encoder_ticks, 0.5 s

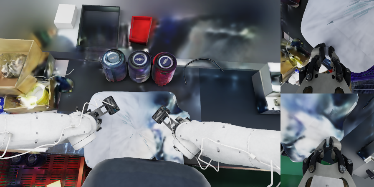R joints -122 74 115 -129 32 26 21, 363 -160 96, 39 0 -92, 74 -59 31, 9. L joints 133 52 -122 -130 -7 28 -37, 363 197 98, 38 0 -92, -75 -59 -31, 10. Camera 181 -4 912, 36 3 -93, 7 -100 0
656,2891,3357,576,2418,2345,2292,9,3564,2637,655,568,1965,2365,1630,10

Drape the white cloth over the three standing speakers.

885,2831,3434,527,2454,2282,2444,0,3353,2554,583,499,1917,2303,1475,0
